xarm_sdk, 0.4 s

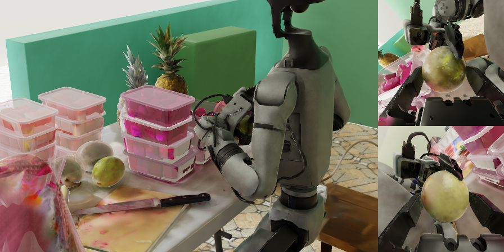R 146 -37 133, 20 98 -8, 71 -20 -67, 78. L 145 -31 134, -10 -95 -31, -88 23 -43, 76. Camera -329 1191 640, 42 -83 -36, -89 -45 0
right.set_servo_cartesian([146.0, -36.7, 132.7, -96.9, -47.4, -6.5])
right.set_gripper_position(813)
left.set_servo_cartesian([145.2, -30.9, 133.8, -126.3, -58.2, -153.8])
left.set_gripper_position(794)

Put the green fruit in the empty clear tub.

right.set_servo_cartesian([145.5, -34.9, 133.5, -96.5, -47.6, -6.7])
right.set_gripper_position(395)
left.set_servo_cartesian([144.6, -31.5, 133.9, -126.7, -58.6, -153.5])
left.set_gripper_position(850)
